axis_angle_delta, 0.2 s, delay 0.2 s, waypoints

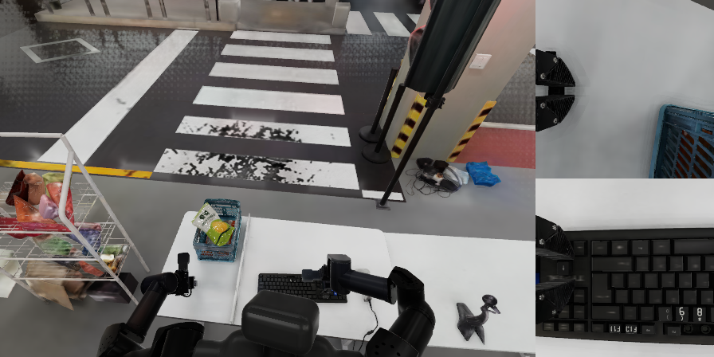R 414 -231 33, 4 1 -100, 100 5 4, 23. L 406 419 21, 35 6 -94, 19 -98 0, 9. Camera -101 31 1332, 69 3 -72, 6 -100 2

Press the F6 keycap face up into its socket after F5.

right position: -0.2 0.1 -0.1; rotation: -0.73 0.67 -0.09 0.2; gripper: 0.6
left position: -0.1 0.0 -0.1; rotation: -0.07 0.97 0.22 0.4; gripper: 0.0
